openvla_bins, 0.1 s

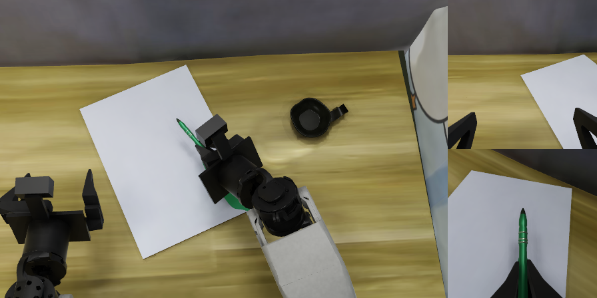R -36 -1 972, -56 -41 73, 76 -60 25, 7. L -246 46 864, -5 -73 68, 100 -4 3, 89. Camera 952, 0 -38 -93

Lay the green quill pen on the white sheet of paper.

124 130 130 127 129 127 0 128 128 128 128 128 128 252
